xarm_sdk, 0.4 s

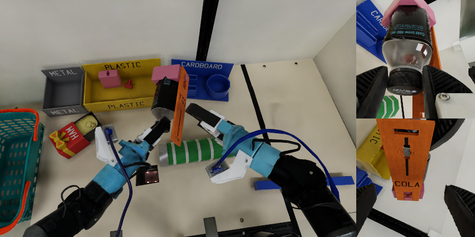R 314 -119 255, 73 63 -26, 0 39 92, 86. L 322 -30 216, 71 -68 -14, -18 -38 91, 39. Camera 114 -36 706, 41 -7 -91, -13 -99 2
right.set_servo_cartesian([313.9, -119.4, 255.0, 105.9, 16.4, 135.3])
right.set_gripper_position(791)
left.set_servo_cartesian([322.2, -29.6, 216.2, 99.0, -23.6, 42.6])
left.set_gripper_position(357)

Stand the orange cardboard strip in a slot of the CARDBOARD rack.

right.set_servo_cartesian([324.2, -108.5, 246.5, 105.7, 15.9, 135.3])
right.set_gripper_position(785)
left.set_servo_cartesian([322.3, -29.5, 222.5, 97.7, -24.0, 43.1])
left.set_gripper_position(0)
